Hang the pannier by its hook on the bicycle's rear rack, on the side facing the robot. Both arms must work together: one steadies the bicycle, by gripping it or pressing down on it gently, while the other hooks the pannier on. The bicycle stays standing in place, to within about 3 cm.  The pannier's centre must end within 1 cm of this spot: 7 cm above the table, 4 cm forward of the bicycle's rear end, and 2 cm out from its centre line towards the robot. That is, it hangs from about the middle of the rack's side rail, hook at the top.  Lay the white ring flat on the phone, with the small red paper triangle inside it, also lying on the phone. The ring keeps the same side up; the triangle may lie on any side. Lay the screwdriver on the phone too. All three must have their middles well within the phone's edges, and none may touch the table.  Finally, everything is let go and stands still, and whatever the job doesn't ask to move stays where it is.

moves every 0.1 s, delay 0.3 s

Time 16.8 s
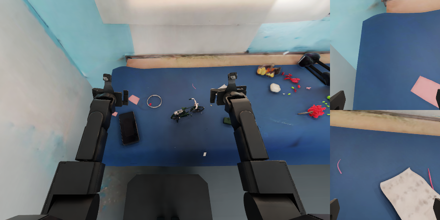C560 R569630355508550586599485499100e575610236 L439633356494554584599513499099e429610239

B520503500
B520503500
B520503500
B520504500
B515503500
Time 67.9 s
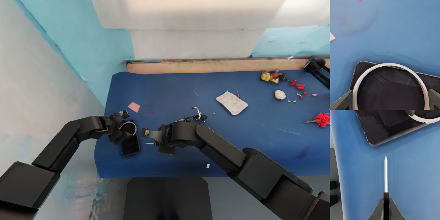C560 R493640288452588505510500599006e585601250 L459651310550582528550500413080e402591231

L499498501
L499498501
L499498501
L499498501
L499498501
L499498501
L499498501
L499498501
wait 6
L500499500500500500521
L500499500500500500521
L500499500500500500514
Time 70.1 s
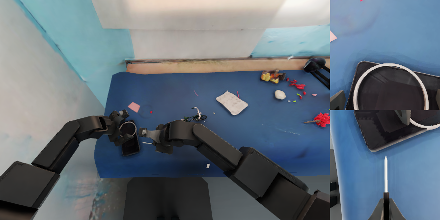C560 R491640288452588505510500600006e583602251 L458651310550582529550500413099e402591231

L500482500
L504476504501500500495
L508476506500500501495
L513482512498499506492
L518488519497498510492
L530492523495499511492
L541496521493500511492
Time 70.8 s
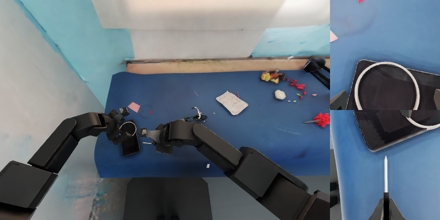C560 R491640288452588505510500600006e583602251 L457646310544586525550499413093e402591233

L539499523493499511492
L531502521493498511492
L521504512495498507492
L519504508496499506492
L515505507495499508492e514496523
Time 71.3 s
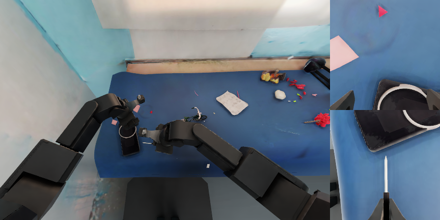C560 R491640288452588505510500600006e583602250 L465644321519597517553504416077e413594247

L520503510495499506492e514495527
L517500508497501503492
L516502503497500501492
L514504501496500502492
L516502503497500502492e509495516
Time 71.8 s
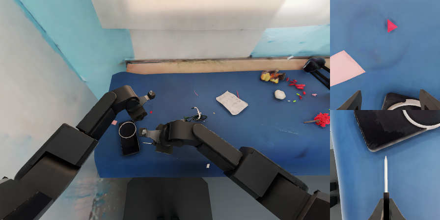C560 R491640288452588505510500600006e583602251 L470645327504599511555507417061e420594259

L516500505498500502492e508493518
L512500504498501503492
L509502503497499503492
L511502500497500501492
L513501500499501499492e505497507
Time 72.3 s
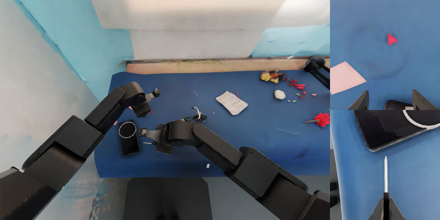C560 R491640288452588505510500600006e583602251 L473645329499600508555507417045e423592265

L510500499499500499492e502497504
L506500498499501499495
L505500499
L504500499
L504500499
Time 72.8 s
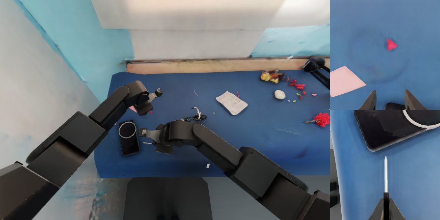C560 R491640288452588505510500600006e583602251 L475646330496600506555507417030e424591268

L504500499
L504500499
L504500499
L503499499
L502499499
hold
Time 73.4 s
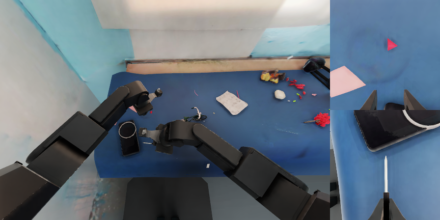C560 R491640288452588505510500600006e583602251 L475646329496600505555506417029e425591268

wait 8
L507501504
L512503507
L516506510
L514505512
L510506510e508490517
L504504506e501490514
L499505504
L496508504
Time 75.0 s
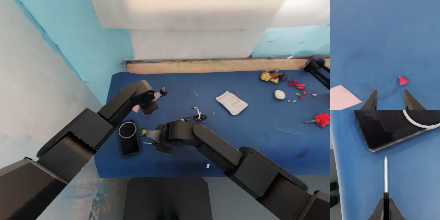C560 R491640288452588505510499600006e583602250 L482648332499600505556505417029e429591272

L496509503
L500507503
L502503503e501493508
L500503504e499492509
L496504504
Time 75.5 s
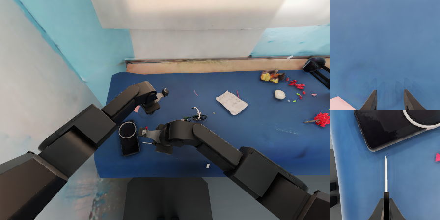C560 R491640288452588505510499600006e583602250 L483652333498600504556504417029e431589275

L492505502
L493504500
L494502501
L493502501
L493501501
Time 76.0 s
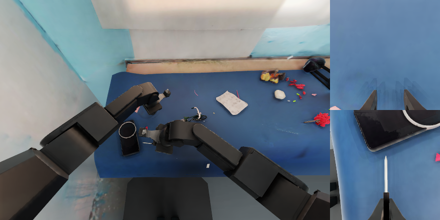C560 R491640288452588505510499600006e583602251 L485653334498600505555505417029e432587277

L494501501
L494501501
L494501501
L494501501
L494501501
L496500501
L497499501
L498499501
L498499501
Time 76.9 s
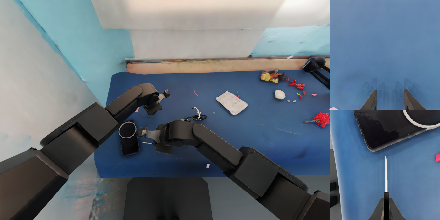C560 R491640288452588505510499600006e583602251 L485654334498600504555505417029e432587277

L499499501
L499499501
L498498501
L498498501
L499498501
L499498502
L499498501
R492499501500498500500 L494496503501498500500
R484500502 L489493505501496500500
R471501504500497500500 L482489508500494500500
R461502503499496500500 L477487509500492500500
R468502503 L482486509501494500500
R471504504499498499500 L486486508502495499500e486490504
R470506503499497499500 L488487508502495499500e486489505
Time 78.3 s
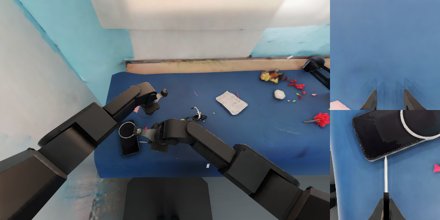C560 R484640290452588505508499600006e578602254 L481653335496600503559505420029e430587277

R475505502 L486488508502498501500
R476503502500498500500 L492491504501498499500
R481508502500498499500 L495493502
R487508501 L495494501
R489508500 L496495501e492491505
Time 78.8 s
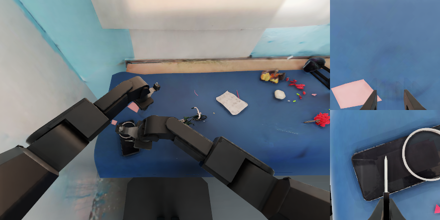C560 R470641292451587502503499600006e565602260 L474649338495600504567506426029e425584278

R492511500 L498495501e493490506
R495511499 L496494503
R495509499e496495508 L499495501
R496508500e498495508 L500496500
R499510500 L500496500
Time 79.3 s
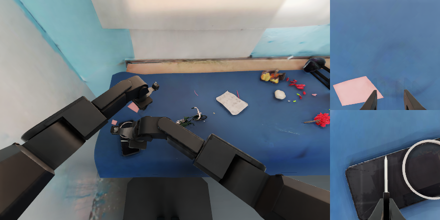C560 R465645292452588502502499600006e560601262 L473649339496600504567506426029e424582279

R500510499 L499497500e495491506
R500509498 L499497500e494489507
R499509499 L495495502
R498509499 L498496501
R498506498 L500496501
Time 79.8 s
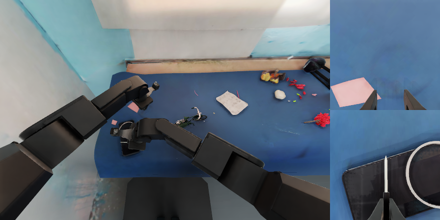C560 R464649292452588501501499600006e559600264 L474649338497600504568505426029e423581280

R498502499 L500497500
R497499499e498496505 L500497500
R497500499 L500497500
L500497500
L500497500
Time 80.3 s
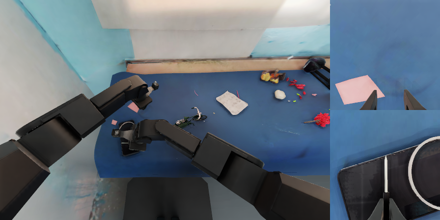C560 R464651292452588501502499600006e559600264 L473648339496600504567506426029e422579281

L499498500
L499498500
hold
hold
hold
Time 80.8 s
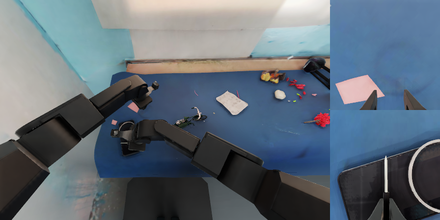C560 R464651292452588501501499600006e559599265 L473648339496600504567506426029e422579281

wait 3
R500498500500500500521
R500498500500500500521
R499498500500500500515
hold
hold
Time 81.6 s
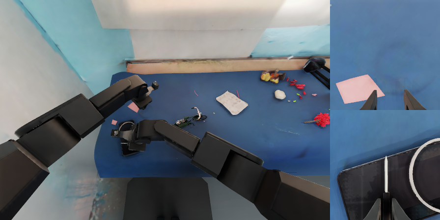C560 R464652292453588501501499600018e559599265 L473648339496600505567506426029e422579281

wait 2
R500491500
R500483500
R502469500
R502458499502499502500
R501466501502500504500 Le499492506
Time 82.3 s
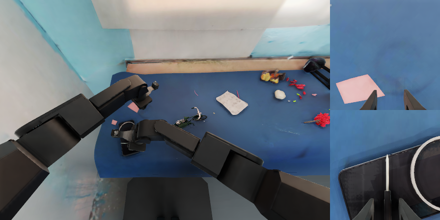C560 R464651291454589500501501600026e559599265 L473648339496600505567506426029e422579281

R512475494502500503500 L502500494e496493504
R523478486 L500499490
R521480486 L503499489
R520483482 L506501481
R525483480e529501487 L507504473
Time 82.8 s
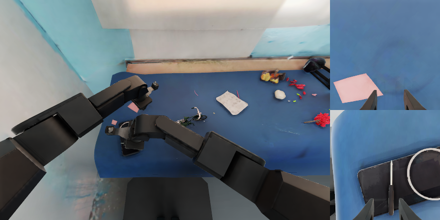C560 R466638289454589500500500600026e562600264 L473648338496600505568506427029e421578282

R531485478e535500486 L507505469e492503490
R536490480 L508504469e492502491
R534492478 L508502468
R534494480 L510503468
R534496485 L509504469
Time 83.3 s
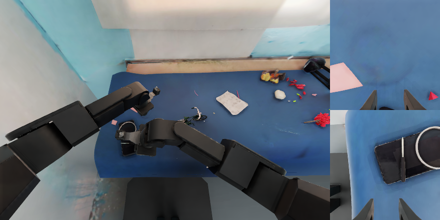C560 R477632283453588502501499600026e574601259 L475648329496600505568506427029e418580278

R530497488 L506503474e496500495
R527497491e529490494 L504502480e496496500
R519497493e522491498 L502501486
R517497494 L504501494
R512496494 L503504495
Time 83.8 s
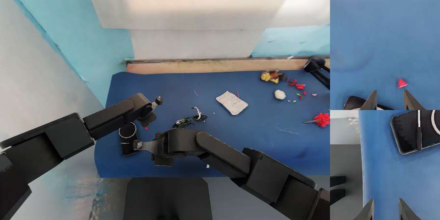C560 R491631275453588501501500600026e588599252 L478649316496600504568506427029e415582274

R513496494 L502507493e502496505
R513498495 L502507493e502495506
R511498494 L500505494
R508498494
R509497494 L499502502
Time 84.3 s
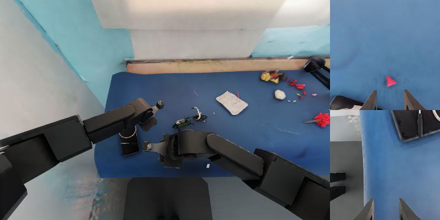C560 R497632275453588502501499600026e595597251 L480651312497600504568505426029e415581274

R510497494 L499504502
R511498493 L499506502e503494508
R508498494 L499505501e503494508
R505497495e507495500 L495503502
R503496495e505496501 L495503502
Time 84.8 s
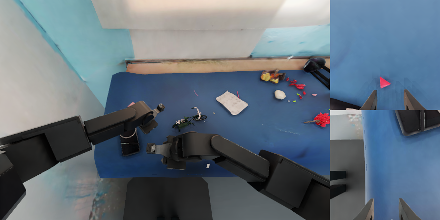C560 R500632273453588501501499600026e597596250 L481653311498600504567505426029e415581275

R505497497 L495502503
R503496498 L495502503
R503496499 L495502503
R503496499 L495502503
R503496499 L495502503
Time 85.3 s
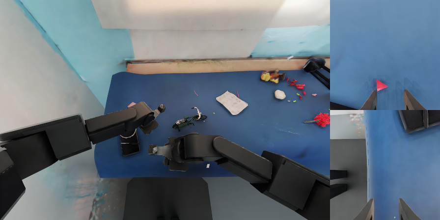C560 R501632272453588501501500600026e599595250 L481653310498600504566505425029e415579276

R503496499 L496501503
R503496499 L498500502
R503496499
R502497499
R501498499
hold
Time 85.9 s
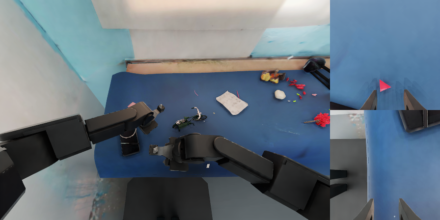C560 R502632272453588501501499600026e599595250 L480654311497600504567505426029e415579276

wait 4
L500501500
L499503500
L498504500
L499504499
L499504498
L499505497e502496505
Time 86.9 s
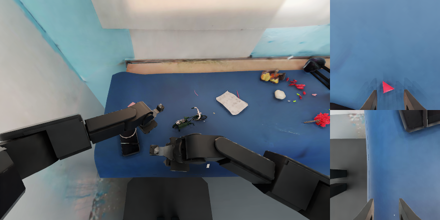C560 R502632272453588501501499600026e600595249 L479654312497600505567506426029e415579276

L499506496e502496505
L497505498
L497505497
L497505497
L496506497499499501495
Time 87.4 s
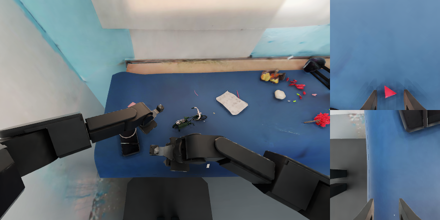C560 R502632272453588501501499600026e600595249 L479656312497600506567506426029e415578278

L496506497498499501495
L496507497499499501495
L495508498499499502495
L495508498499499502495
L495508499499498502495
